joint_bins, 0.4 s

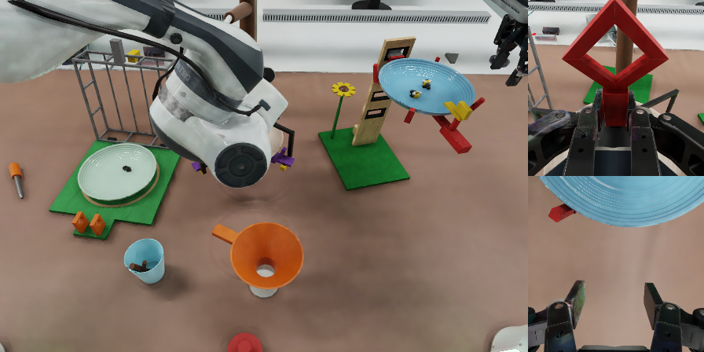R joints -7 -16 5 -125 2 110 -95, 478 -524 341, 1 0 -100, 100 10 1, 54. L joints -55 16 -8 -118 93 123 -130, 484 30 262, 92 4 -39, 5 -100 1, 20. Camera -134 6 728, 65 -4 -76, -2 -100 3

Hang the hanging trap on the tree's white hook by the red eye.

128 128 128 128 128 128 128 163 147 94 142 111 163 185 136 0
